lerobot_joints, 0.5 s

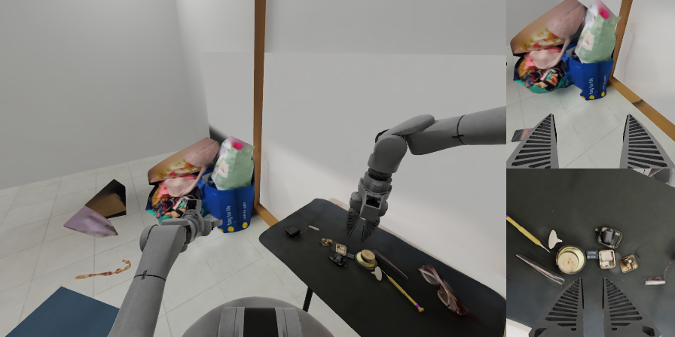R joints 38 -52 -134 -78 -4 38 55, 369 -331 59, 0 1 -100, 48 88 0, 35. L joints 66 0 -1 -101 -1 54 -1, 517 221 -32, 77 -3 -63, -1 -100 4, 119. Base. Camera -125 24 602, 87 0 -50, 0 -100 1
{"right_j1.pos": 37.5, "right_j2.pos": -51.8, "right_j3.pos": -134.4, "right_j4.pos": -78.3, "right_j5.pos": -4.1, "right_j6.pos": 37.9, "right_j7.pos": 55.3, "right_grip.pos": 29, "left_j1.pos": 66.5, "left_j2.pos": -0.5, "left_j3.pos": -0.8, "left_j4.pos": -100.9, "left_j5.pos": -1.1, "left_j6.pos": 53.7, "left_j7.pos": -1.1, "left_grip.pos": 99, "forward.pos": 0.0, "left.pos": 0.0, "turn_left.pos": 0.0}

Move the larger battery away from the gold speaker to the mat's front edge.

{"right_j1.pos": 40.2, "right_j2.pos": -55.8, "right_j3.pos": -135.7, "right_j4.pos": -89.9, "right_j5.pos": 5.4, "right_j6.pos": 13.5, "right_j7.pos": 61.0, "right_grip.pos": 28, "left_j1.pos": 66.5, "left_j2.pos": -0.5, "left_j3.pos": -0.8, "left_j4.pos": -100.9, "left_j5.pos": -1.1, "left_j6.pos": 53.7, "left_j7.pos": -1.1, "left_grip.pos": 99, "forward.pos": -0.3, "left.pos": 0.0, "turn_left.pos": 0.0}
